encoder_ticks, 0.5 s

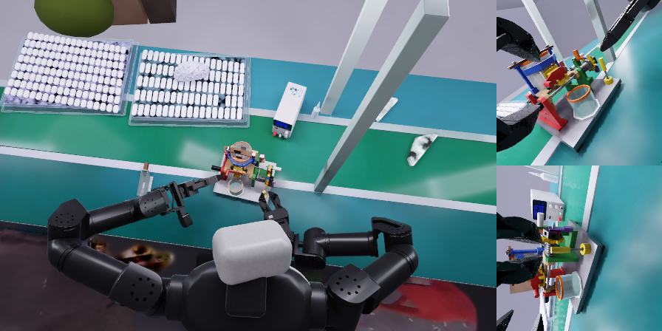R joints -56 -52 112 -129 114 10 65, 374 -56 140, 80 30 -53, -33 94 3, 20. L joints -82 71 -126 -112 -51 6 14, 431 142 158, 52 -74 -44, 11 56 -82, 75. Camera 49 -5 1389, 34 2 -94, 5 -100 0
1411,1456,3325,586,3348,2165,2787,20,1116,2860,609,773,1465,2117,2212,75

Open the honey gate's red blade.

1411,1456,3325,586,3348,2165,2787,21,1138,2810,613,802,1473,2150,2223,26
